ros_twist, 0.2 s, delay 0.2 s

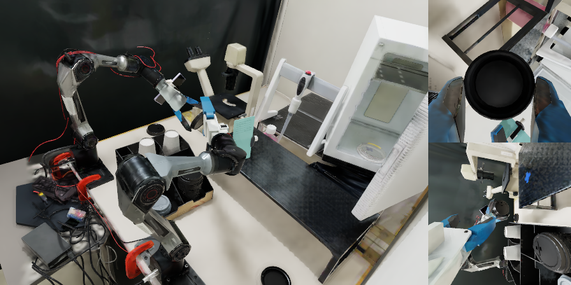R 302 -48 316, 55 82 -18, -4 -19 -98, 95. L 367 61 219, 37 -78 -51, 70 -12 70, 92. Camera -299 -654 847, 59 54 -60, 74 -67 12

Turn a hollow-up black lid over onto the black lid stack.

right_twist: {linear: {x: -0.001, y: 0.003, z: 0.001}, angular: {x: 0.00, y: 0.00, z: 0.00}}
right_gripper: {position: 0.096}
left_twist: {linear: {x: -0.124, y: -0.086, z: 0.136}, angular: {x: -0.89, y: 0.63, z: 0.12}}
left_gripper: {position: 0.086}
